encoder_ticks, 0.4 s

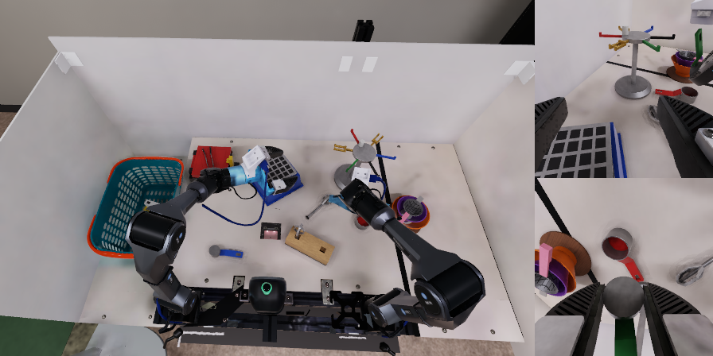R joints 29 83 -58 -28 66 54, 286 -243 271, 29 -33 -90, 27 93 -25, 42. L joints -16 101 -58 77 -49 -53, 392 -6 333, 40 -87 -27, -91 -42 0, 95. Camera -89 29 1077, 50 3 -86, 4 -100 -1
2374,2994,1391,1732,2796,2659,42,1863,3202,1388,2930,1493,1444,95

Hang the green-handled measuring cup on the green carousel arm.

2443,3143,1320,1572,2737,3068,0,1864,3202,1388,2930,1493,1443,96
